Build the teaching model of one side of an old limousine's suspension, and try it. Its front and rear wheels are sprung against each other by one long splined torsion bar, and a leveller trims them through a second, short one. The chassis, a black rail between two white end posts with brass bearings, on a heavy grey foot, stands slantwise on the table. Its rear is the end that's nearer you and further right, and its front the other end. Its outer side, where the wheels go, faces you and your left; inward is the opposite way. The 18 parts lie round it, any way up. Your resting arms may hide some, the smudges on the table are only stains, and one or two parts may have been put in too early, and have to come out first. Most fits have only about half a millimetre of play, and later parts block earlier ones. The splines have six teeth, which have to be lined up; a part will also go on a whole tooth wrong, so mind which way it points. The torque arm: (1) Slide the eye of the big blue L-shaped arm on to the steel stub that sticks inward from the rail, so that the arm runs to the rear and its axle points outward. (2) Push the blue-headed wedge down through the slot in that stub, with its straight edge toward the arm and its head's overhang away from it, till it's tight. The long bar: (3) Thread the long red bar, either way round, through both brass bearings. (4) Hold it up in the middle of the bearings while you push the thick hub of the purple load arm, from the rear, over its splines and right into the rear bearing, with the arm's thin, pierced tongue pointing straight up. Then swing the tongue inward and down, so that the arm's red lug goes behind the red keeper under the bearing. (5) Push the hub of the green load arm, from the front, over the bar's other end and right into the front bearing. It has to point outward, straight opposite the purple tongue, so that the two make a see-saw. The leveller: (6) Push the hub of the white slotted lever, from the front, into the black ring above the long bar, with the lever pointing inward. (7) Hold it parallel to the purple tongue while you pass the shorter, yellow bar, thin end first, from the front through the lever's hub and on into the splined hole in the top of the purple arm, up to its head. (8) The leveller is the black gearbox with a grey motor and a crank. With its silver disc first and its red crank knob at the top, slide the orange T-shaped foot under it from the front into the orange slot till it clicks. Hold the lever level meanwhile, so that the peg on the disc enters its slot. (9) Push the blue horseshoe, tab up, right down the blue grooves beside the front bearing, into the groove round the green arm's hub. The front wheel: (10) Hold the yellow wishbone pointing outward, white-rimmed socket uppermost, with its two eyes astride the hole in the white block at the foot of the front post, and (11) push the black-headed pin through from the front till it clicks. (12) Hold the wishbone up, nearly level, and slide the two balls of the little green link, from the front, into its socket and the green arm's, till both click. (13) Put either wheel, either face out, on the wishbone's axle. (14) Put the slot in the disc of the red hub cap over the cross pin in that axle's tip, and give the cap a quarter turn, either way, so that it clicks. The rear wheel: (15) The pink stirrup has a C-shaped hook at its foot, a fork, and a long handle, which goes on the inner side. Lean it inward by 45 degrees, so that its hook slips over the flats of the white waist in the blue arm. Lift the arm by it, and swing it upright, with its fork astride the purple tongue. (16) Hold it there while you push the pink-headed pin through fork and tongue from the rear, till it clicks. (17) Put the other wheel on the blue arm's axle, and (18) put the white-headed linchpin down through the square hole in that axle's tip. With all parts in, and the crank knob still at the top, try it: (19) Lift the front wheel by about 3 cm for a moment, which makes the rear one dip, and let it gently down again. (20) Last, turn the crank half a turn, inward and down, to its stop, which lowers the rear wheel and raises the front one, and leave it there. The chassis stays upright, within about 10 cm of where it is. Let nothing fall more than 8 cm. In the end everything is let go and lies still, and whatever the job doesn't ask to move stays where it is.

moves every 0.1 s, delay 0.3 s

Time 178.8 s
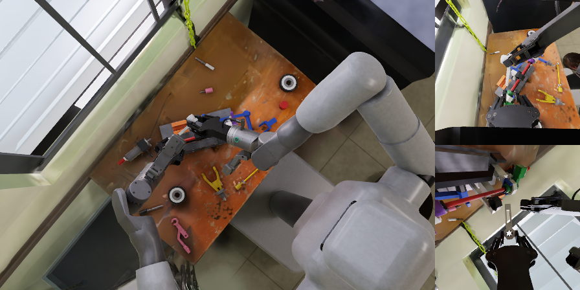C587 R483775284422551536438442447030e570675289 L473783270538574556576509436024e476711160

L502494509498509502500
L500496507499507501500
L500496507499506501500
Re504506509 L501496507499507502500
Re505508511 L502496508499507502500
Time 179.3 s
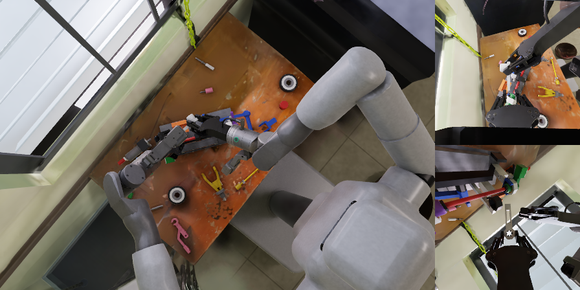C587 R483775284422551536438442447030e571677292 L473780273543576548566509426023e477709170

R502501500 L501497506499505501500
L500499503
hold
hold
hold
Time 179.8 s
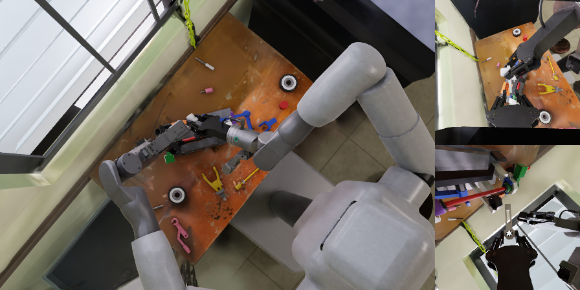C587 R483775285422550536438442447030e572679294 L474779276546578542559509420023e478709176

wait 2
L504507503
L508512505500500498500
L509514505
L505510503
L504507503
L504507503
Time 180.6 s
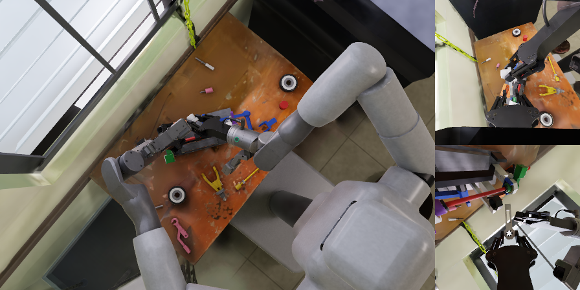C587 R483775285422551536438442447030e572679294 L476782277547578542559508419023e478710178

L505507504
L505507503500499499500
L504507503
L504507503e501497505
L503505503e501495505
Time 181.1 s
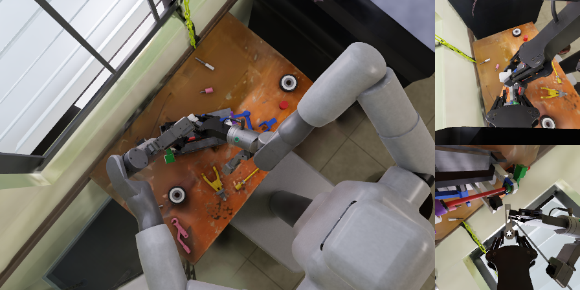C587 R483775285422551536438442447030e572679294 L478785279547577543559508420023e478712180

hold
hold
L499498501501500500477
L500498501501500500477
L499499500500500500489
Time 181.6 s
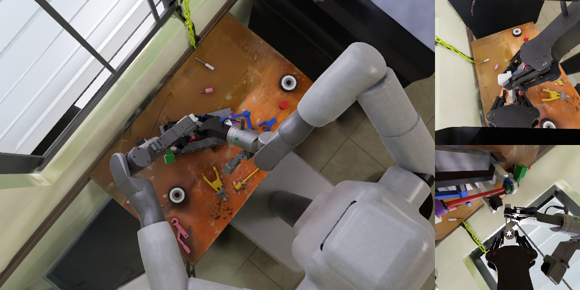C587 R483775285422551536438442447030e572679294 L479788279548577542559507420023e479712181

L499499500500500500494
L499499500500500500494
L500499500500500500494
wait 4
R500501500500500500516
R500501500500500500516
R500501500500500500513
hold
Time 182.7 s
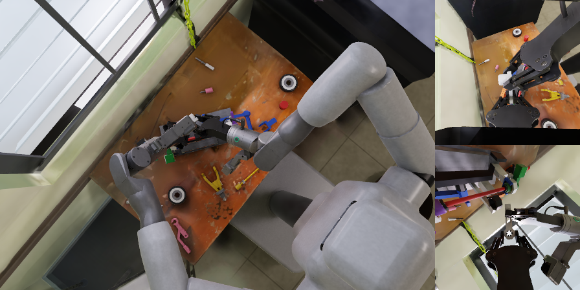C587 R483775285422550536438442446031e572679294 L479787280548577542559508420008e479711181

hold
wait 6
R509494496
R518488492
R519482502
R517478515499500501500
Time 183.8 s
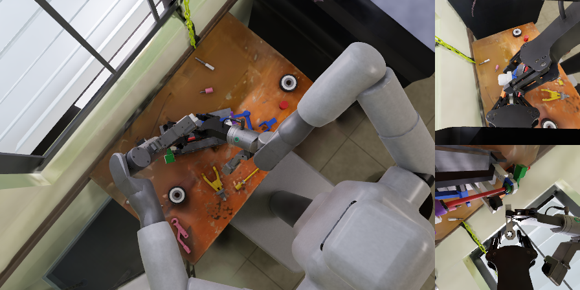C587 R484774284421550536438442446044e574678295 L479787280548577542559508420008e479711181

R509490528e527497520
R502505533e520511523
R502514533499501500500
R501520528499501501500 L499495500501503503494
R501526525 L499489501502507505494
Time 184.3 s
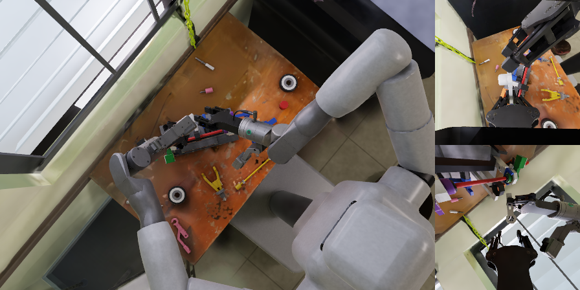C587 R490769292420549535440441446044e582675300 L479787280548577542559508420008e479711181

R502519515e507522515 L498482502502511508494e503482507
R502507506e509516513 L497480503503514511494e505479509
L496483503503515512494
L496489502503514512494
L497496502503514512494
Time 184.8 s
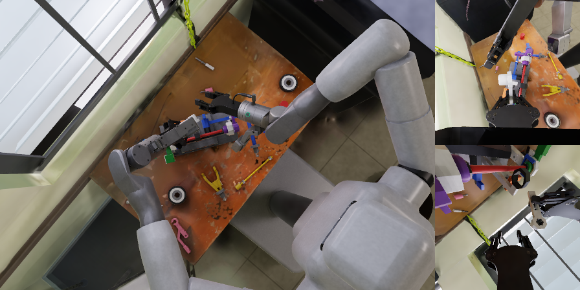C587 R490776302420548536440441446044e586683307 L479781280546580538545516412008e480707183

Re508511509 L498499502503515511494
Re510513510 L499501503503515511494
L497501503503515511494
L498501503503515511494
L498502503503515511494e506488508
